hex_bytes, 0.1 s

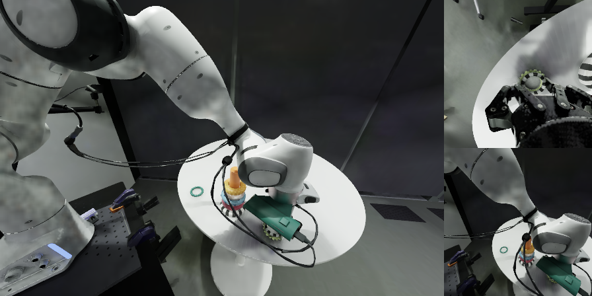R 175 479 296, -1 100 0, -66 0 75, 63. Camera 488, 0 47 88, 100 0 0

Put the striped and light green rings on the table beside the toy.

8017FC7F6800800800016
